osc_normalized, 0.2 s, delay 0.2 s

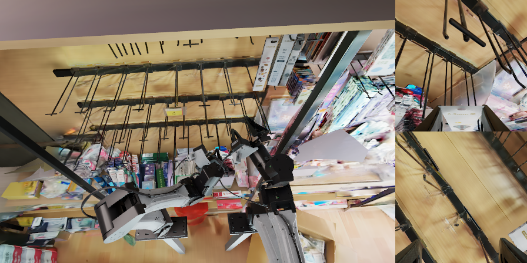R 228 -119 867, 90 40 19, 8 -56 82, 67. L 251 -41 653, 92 -27 -29, -1 -75 66, 33. Camera -159 31 1420, 56 -1 -83, -6 -100 -2

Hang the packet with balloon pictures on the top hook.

[-0.014, 0.037, -0.070, -0.099, -0.033, 0.028, -0.38, -0.012, 0.047, 0.130, -0.141, 0.030, -0.036, 0.43]
